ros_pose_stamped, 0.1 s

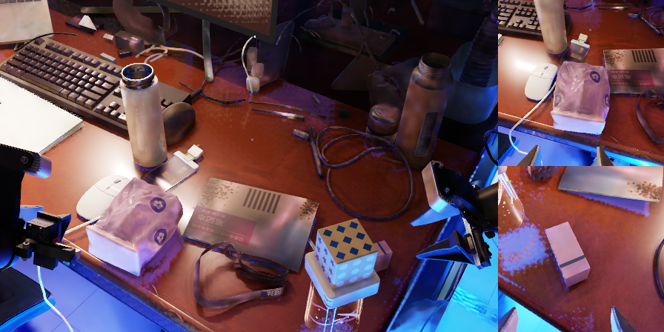R 433 -256 78, 1 75 -66, 100 1 3, 61. L 305 234 221, 84 -23 -49, -26 -97 0, 37. Camera -129 -36 719, 74 5 -68, 7 -100 0
right_pose: {position: {x: 0.4326, y: -0.2561, z: 0.0777}, orientation: {x: -0.638, y: -0.651, z: -0.299, w: 0.282}}
right_gripper: {position: 0.0611}
left_pose: {position: {x: 0.3049, y: 0.2335, z: 0.2213}, orientation: {x: 0.856, y: -0.114, z: 0.500, w: 0.065}}
left_gripper: {position: 0.0375}

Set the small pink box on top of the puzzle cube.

right_pose: {position: {x: 0.4273, y: -0.2448, z: 0.0723}, orientation: {x: -0.640, y: -0.641, z: -0.299, w: 0.299}}
right_gripper: {position: 0.0621}
left_pose: {position: {x: 0.3051, y: 0.2344, z: 0.2209}, orientation: {x: 0.857, y: -0.113, z: 0.499, w: 0.064}}
left_gripper: {position: 0.0358}
